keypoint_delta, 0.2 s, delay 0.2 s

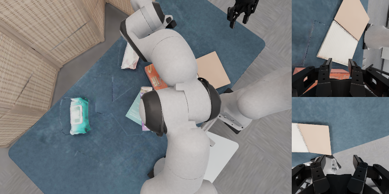R 442 723 499, 19 86 -47, 93 0 37, 59. L 129 818 373, 51 72 -47, 53 -69 -50, 35. Camera 956, -1 98 19, 100 1 0

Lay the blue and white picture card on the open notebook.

R500500500496499498504499502 L498497495496503501500497496
